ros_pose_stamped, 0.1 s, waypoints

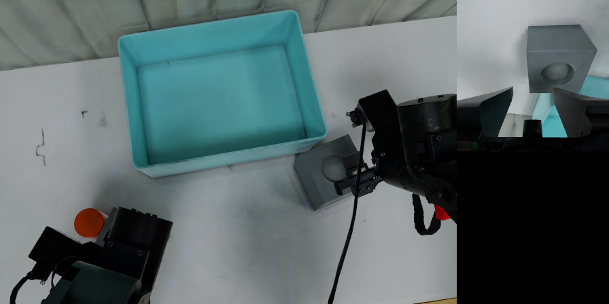R 415 -196 123, 38 9 -92, -25 97 -1, 51. L 298 207 124, 22 32 -92, -84 55 -2, 51. Camera 264 38 760, 28 -3 -96, -11 -99 0
right_pose: {position: {x: 0.4149, y: -0.1959, z: 0.1226}, orientation: {x: -0.125, y: 0.972, z: 0.022, w: 0.200}}
right_gripper: {position: 0.0508}
left_pose: {position: {x: 0.2984, y: 0.2069, z: 0.1241}, orientation: {x: -0.469, y: 0.861, z: 0.088, w: 0.179}}
left_gripper: {position: 0.0509}

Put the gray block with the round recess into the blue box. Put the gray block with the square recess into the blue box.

right_pose: {position: {x: 0.4162, y: -0.1939, z: 0.1153}, orientation: {x: -0.132, y: 0.974, z: 0.022, w: 0.182}}
right_gripper: {position: 0.0497}
left_pose: {position: {x: 0.2983, y: 0.2067, z: 0.1213}, orientation: {x: -0.481, y: 0.856, z: 0.093, w: 0.165}}
left_gripper: {position: 0.0503}
